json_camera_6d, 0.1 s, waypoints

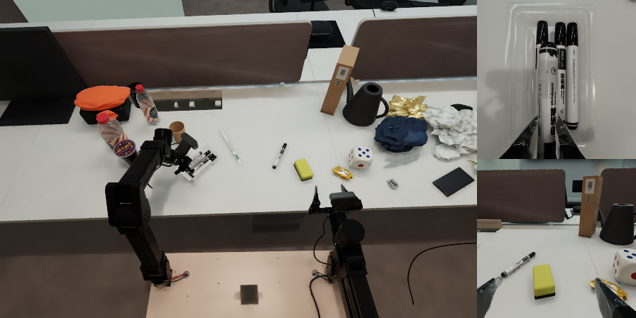R 312 103 886, -7 -84 54, 100 -8 2, 88. L -207 15 1063, 36 18 92, 73 56 -39, 16. Camera 969, -2 -54 -84
{"right": {"position": [0.312, 0.103, 0.886], "rotation": [-0.025, -0.539, -0.842, 0.997, -0.076, 0.019], "gripper": 0.088}, "left": {"position": [-0.207, 0.015, 1.063], "rotation": [0.585, -0.808, -0.070, 0.728, 0.561, -0.394], "gripper": 0.016}}

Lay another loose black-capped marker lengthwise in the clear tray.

{"right": {"position": [0.312, 0.103, 0.886], "rotation": [-0.025, -0.539, -0.842, 0.997, -0.077, 0.019], "gripper": 0.088}, "left": {"position": [-0.197, -0.002, 1.073], "rotation": [0.584, -0.808, -0.070, 0.733, 0.563, -0.383], "gripper": 0.000}}
